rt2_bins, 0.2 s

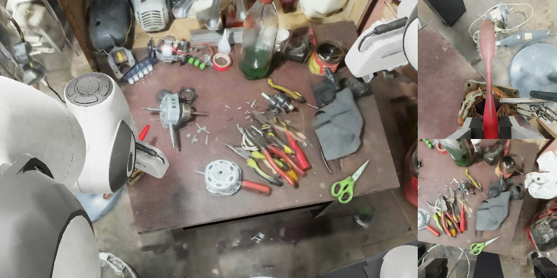R 329 -311 305, -1 -1 -100, 0 -100 1, 78. L 432 161 63, 0 0 -100, 72 69 0, 12. Camera 91 100 819, 39 -14 -91, -35 -94 0

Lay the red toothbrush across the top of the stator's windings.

0 128 128 128 128 128 128 0 128 128 125 128 128 128 255
